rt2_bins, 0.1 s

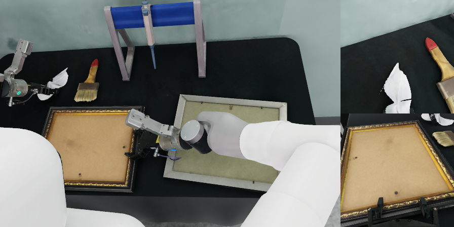R 387 61 42, 15 84 -52, 99 -17 0, 69. L 609 422 21, 55 -17 -82, -30 -95 0, 41. Camera 11 -208 875, 50 17 -85, 9 -99 -14

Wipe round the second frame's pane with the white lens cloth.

0 128 128 128 128 128 128 2 128 128 128 129 128 128 149
